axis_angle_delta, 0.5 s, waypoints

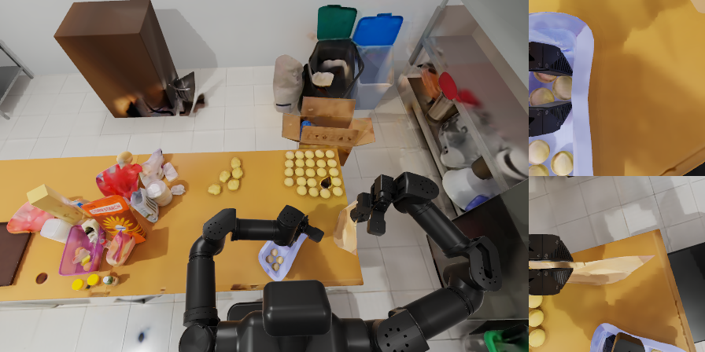R 393 -312 240, 0 0 -100, 27 96 0, 9. L 378 -70 23, 0 0 -100, -83 56 0, 37. Camera 53 54 1228, 49 0 -87, -4 -100 -2

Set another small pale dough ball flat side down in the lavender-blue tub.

right position: 0.0 0.0 0.0; rotation: -0.18 0.22 -0.96 0.6; gripper: 0.0
left position: 0.5 2.0 6.3; rotation: -0.52 -0.32 0.79 0.2; gripper: 5.3
